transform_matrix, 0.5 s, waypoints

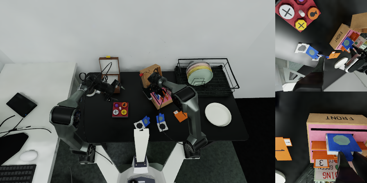R 385 -148 129, 13 -22 -97, 88 47 2, 16. L 318 110 241, 9 -60 -80, 72 -52 47, 77. Camera -167 10 1078, 51 -2 -86, -5 -100 -1
right matrix: -0.450 0.883 0.134 0.385 0.856 0.470 -0.215 -0.148 -0.253 0.018 -0.967 0.129; gripper: 0.016
left matrix: 0.692 0.717 0.086 0.318 0.611 -0.518 -0.599 0.110 -0.385 0.467 -0.796 0.241; gripper: 0.077

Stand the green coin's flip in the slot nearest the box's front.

right matrix: -0.453 0.883 0.124 0.387 0.857 0.469 -0.214 -0.147 -0.247 0.009 -0.969 0.118; gripper: 0.000
left gripper: 0.078
